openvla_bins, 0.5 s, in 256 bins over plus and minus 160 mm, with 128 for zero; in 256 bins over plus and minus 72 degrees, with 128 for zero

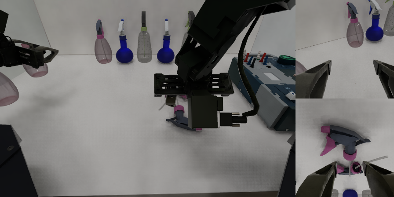R 91 12 379, 3 44 90, -100 0 3, 41. L -330 -155 486, 28 -39 88, 94 27 -19, 67. Camera 310, -1 -80 -60

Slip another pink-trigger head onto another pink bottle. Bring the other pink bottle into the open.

128 128 128 128 128 128 156 103 153 93 125 124 117 255
